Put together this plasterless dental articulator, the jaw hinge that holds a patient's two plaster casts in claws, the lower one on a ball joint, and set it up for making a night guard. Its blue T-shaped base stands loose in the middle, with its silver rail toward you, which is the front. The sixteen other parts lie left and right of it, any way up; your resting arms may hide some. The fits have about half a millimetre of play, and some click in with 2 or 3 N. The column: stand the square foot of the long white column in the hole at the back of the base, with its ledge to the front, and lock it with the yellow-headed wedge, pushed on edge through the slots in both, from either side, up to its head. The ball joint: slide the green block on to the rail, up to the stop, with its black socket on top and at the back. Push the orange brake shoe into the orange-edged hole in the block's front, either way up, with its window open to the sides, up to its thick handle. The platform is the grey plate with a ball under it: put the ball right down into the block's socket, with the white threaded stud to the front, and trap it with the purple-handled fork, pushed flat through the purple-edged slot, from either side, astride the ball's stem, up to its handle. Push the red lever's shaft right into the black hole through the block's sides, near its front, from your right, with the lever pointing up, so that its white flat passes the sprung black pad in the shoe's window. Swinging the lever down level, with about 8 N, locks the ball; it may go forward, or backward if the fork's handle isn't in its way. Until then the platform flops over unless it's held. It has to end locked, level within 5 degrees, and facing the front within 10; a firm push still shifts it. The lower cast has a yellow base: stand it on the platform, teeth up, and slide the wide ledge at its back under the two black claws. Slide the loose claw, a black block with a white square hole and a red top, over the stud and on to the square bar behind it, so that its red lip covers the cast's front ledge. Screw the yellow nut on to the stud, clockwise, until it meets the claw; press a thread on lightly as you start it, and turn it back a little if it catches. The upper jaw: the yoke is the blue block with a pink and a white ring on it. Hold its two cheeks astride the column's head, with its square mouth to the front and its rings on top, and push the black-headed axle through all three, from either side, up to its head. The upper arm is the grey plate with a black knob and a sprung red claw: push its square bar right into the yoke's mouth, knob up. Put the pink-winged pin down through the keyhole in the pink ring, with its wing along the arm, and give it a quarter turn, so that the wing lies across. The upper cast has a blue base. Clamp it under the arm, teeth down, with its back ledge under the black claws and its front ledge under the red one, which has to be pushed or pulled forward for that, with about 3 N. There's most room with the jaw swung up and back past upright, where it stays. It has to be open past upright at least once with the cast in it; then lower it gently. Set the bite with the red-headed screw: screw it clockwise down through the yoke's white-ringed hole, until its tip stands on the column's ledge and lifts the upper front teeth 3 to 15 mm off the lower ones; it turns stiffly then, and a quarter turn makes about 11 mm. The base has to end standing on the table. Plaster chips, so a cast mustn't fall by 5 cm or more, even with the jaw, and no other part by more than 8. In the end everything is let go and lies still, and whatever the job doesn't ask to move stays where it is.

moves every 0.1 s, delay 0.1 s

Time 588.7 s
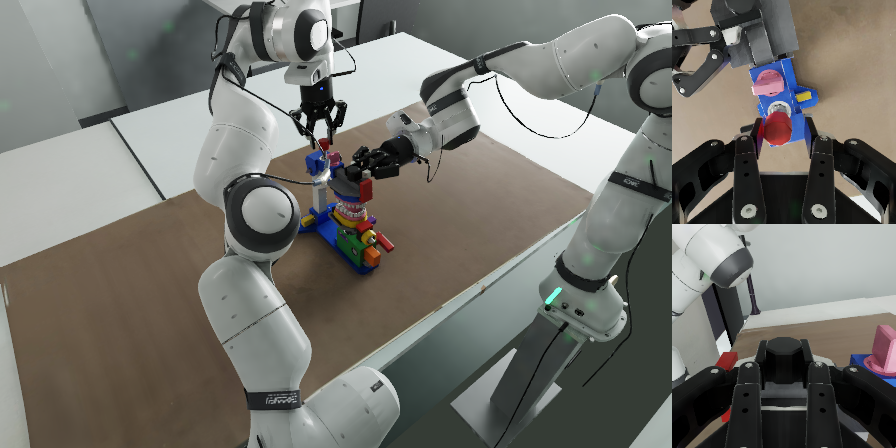C545 R509646441419501442442513581029e648576430 L492643467505599489410500457043e470615366

L506499500496427506500
L506498500496426506500
L505498500496426506500
L504498500495425506500
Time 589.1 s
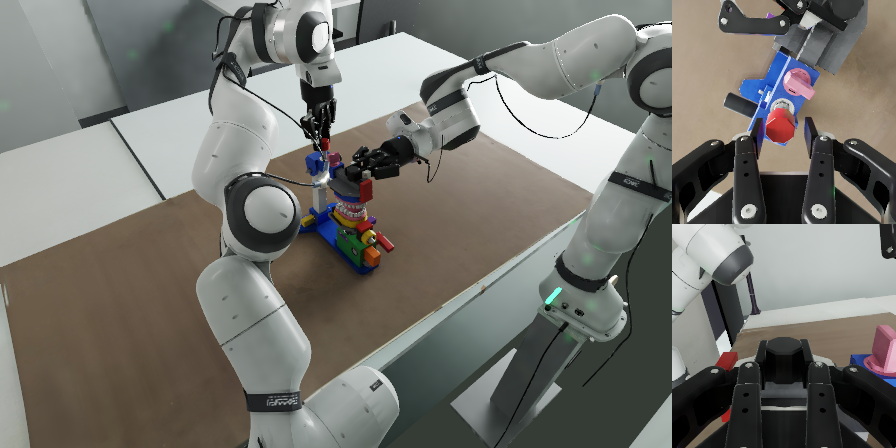C545 R509646441419501442442513581029e648576430 L492643466505599489464491407043e469614365

L504498500495425505500
L504497500496425505500
L505497501496426506500
L504497500496426506500
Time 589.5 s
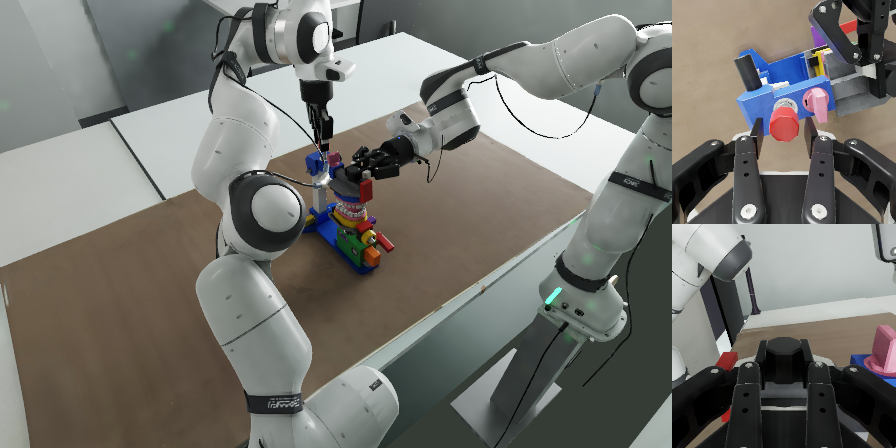C545 R509646440419501442442513581029e648576430 L492643466505599488541487410043e470613364

L505497500496426506500
L505497501496425506500
L505497501496425506500
L505497501496425506500
